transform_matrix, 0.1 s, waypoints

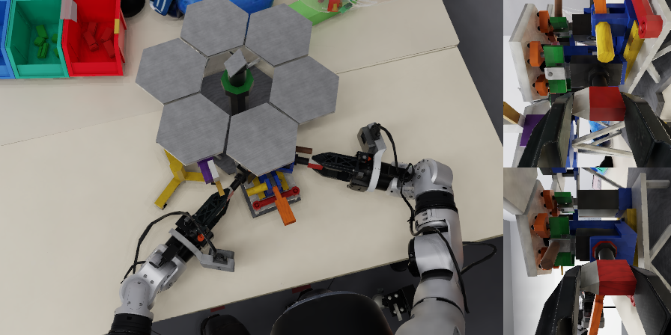R 335 -104 84, 42 91 0, 0 1 -100, 35. L 309 66 85, 61 -79 -1, 0 1 -100, 35. Camera 83 70 929, 30 -7 -95, -22 -98 0
right matrix: 0.905 -0.003 0.425 0.335 -0.425 0.006 0.905 -0.104 -0.005 -1.000 0.004 0.084; gripper: 0.035
left matrix: -0.789 -0.001 0.615 0.309 -0.615 0.008 -0.789 0.066 -0.004 -1.000 -0.007 0.085; gripper: 0.035

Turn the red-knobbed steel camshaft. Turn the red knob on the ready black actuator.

right matrix: 0.903 0.007 0.430 0.336 -0.430 0.000 0.903 -0.104 0.006 -1.000 0.003 0.084; gripper: 0.048
left matrix: -0.782 -0.010 0.623 0.310 -0.623 -0.008 -0.782 0.067 0.013 -1.000 0.000 0.085; gripper: 0.048
